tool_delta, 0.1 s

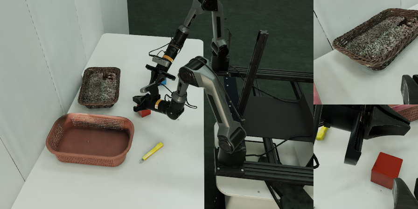R -11 843 1034, -49 54 -69, -82 -2 57, 16. L -88 855 945, -76 26 59, 64 19 75, 4. Camera 968, 1 69 73, 100 -1 0

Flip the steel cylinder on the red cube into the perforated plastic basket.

R486495488490487504499 L517465497495505515496
